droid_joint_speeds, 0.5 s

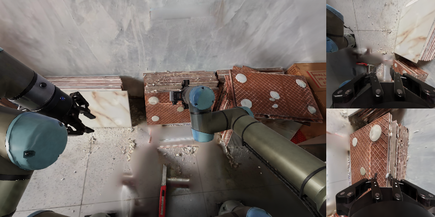R joints 99 -85 120 -163 -95 97, 574 -113 234, 63 1 -78, 78 0 63, 40. L joints 72 -112 102 -85 -108 72, 350 256 401, 0 -31 -95, 100 0 0, 46. Camera 128 49 869, 49 -7 -87, -8 -100 4

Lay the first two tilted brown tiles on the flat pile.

[0.05, -0.30, 0.23, 0.07, -0.03, 0.04, 0.55, 0.00, 0.00, 0.00, 0.00, 0.00, 0.00, 0.47]
